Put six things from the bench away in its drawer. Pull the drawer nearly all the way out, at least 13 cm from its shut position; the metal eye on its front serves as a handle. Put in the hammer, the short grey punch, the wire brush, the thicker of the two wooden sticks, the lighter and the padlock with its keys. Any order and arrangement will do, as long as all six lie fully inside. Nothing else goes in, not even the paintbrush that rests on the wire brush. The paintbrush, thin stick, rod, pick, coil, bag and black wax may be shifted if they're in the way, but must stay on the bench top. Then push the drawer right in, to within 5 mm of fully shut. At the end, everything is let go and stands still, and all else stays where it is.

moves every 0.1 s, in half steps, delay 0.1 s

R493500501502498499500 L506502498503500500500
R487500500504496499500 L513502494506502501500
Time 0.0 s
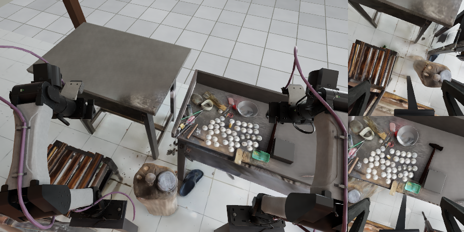C555 R595643349501588547600502494090 L415645355501590545600500497090

R469510507506490498500 L529514492510504500500
R454516509509486498500 L546520491516504500500
R432530524510480500482 L566538496520506496492
R422542535510478500482 L578552504523504497492
R404562552508472501476 L594570511526504494488
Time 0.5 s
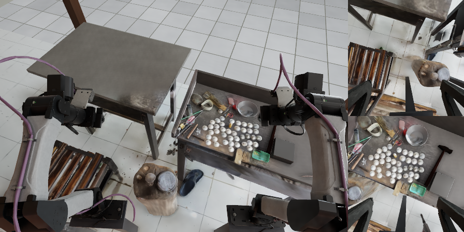C555 R586648350497588548600501505077 L424652351505588547600499490085

R392576564508468501486 L608578518531504493493
R381586573508466501479 L616580522535502489489
R378596581508466501486 L619576527538498487493
R375592581511466501482 L622576533540496486489
R372584580515464503489 L625578537539494484493
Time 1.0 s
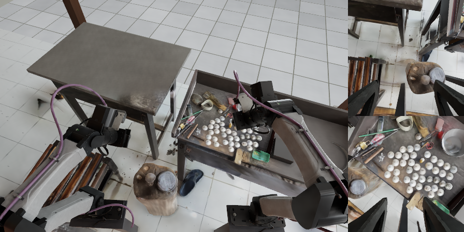C555 R562667359484589543595502531042 L448675347513584552597499476068

R369572583519464505494 L628582538537494485490
R366566585521462506500 L631584535537494485493
R360562588522460508500 L636578534540496480489
R356558589522458508500 L640570533542496476493
R354548587522458511500 L650556536544498472490
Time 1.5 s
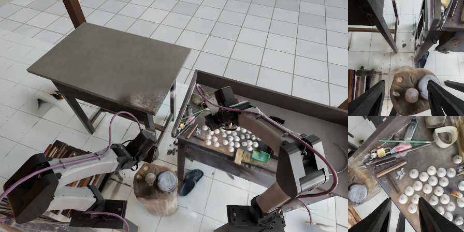C555 R540685370475588541586501551034 L471699346517580558595503468053

R359540586523458512500 L661544540546500468493
R377538571520464512500 L662534544545500463489
R396542556516468510500 L667520550543498460493
R421544533511474507500 L652512554537498463494
R440546521507478505500 L633516549532496469500
